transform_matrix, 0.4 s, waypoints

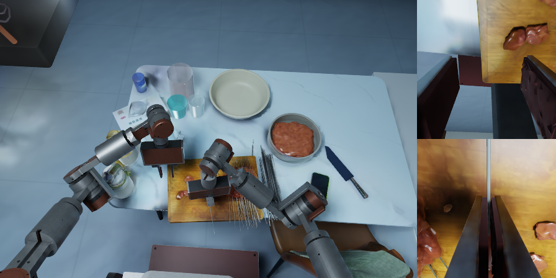R 397 -11 110, -1 0 -100, -22 98 0, 1. L 469 158 157, -33 -4 -94, 12 -99 0, 38. Camera 42 -32 1258, 47 3 -88, 6 -100 0
right matrix: -0.976 -0.219 -0.006 0.397 -0.219 0.976 -0.001 -0.011 0.006 0.001 -1.000 0.110; gripper: 0.001
left matrix: 0.935 0.119 -0.335 0.469 0.111 -0.993 -0.045 0.158 -0.338 0.005 -0.941 0.157; gripper: 0.038

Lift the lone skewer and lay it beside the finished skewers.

right matrix: -0.980 -0.200 0.001 0.407 -0.200 0.980 0.006 -0.012 -0.002 0.006 -1.000 0.143; gripper: 0.000
left matrix: 0.935 0.119 -0.335 0.469 0.110 -0.993 -0.045 0.158 -0.338 0.005 -0.941 0.157; gripper: 0.039
